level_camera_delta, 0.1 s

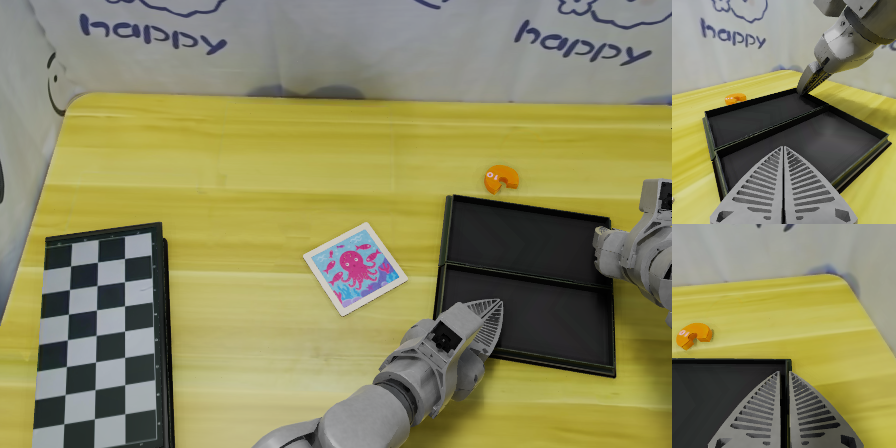R 392 837 474, 10 78 62, 99 0 -16, 8. L 214 843 362, 61 46 65, 72 0 -69, 0. Camera 861, 0 86 51, 100 0 0

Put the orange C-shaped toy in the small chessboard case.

R500500500500500500502 L499504499499500501500
